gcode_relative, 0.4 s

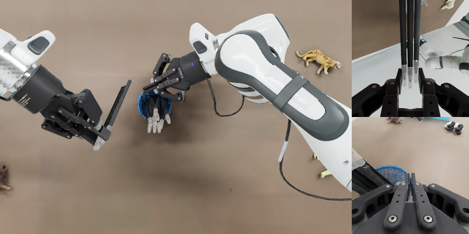R 605 73 104, -28 84 -47, 95 32 1, 6. L 473 154 288, -55 -65 -52, 29 -74 60, 29. Camera 437 13 883, 12 -1 -99, -1 -100 1

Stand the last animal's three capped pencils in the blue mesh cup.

T1 G91 G1 X0.0 Y0.0 Z0.0 A0.0 B0.0 C0.0 S0.0
T2 G91 G1 X17.4 Y-50.2 Z22.5 A3.8 B23.6 C8.5 S0.0
